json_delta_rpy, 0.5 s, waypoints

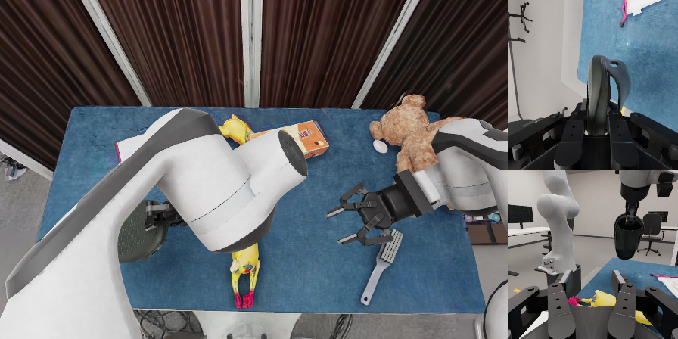R 377 -182 221, -42 91 -5, 91 42 1, 47. L 353 182 286, -18 71 -68, 14 -66 -73, 14. Camera 232 -6 890, 37 1 -93, 5 -100 0

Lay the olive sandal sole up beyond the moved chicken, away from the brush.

{"right": {"position": {"x": 1.3, "y": -25.5, "z": 1.0}, "rotation": {"roll": -0.2, "pitch": -0.1, "yaw": 0.0}, "grip": 0.56}, "left": {"position": {"x": 0.3, "y": 29.1, "z": -47.5}, "rotation": {"roll": 9.8, "pitch": 4.0, "yaw": -0.9}, "grip": 0.00}}
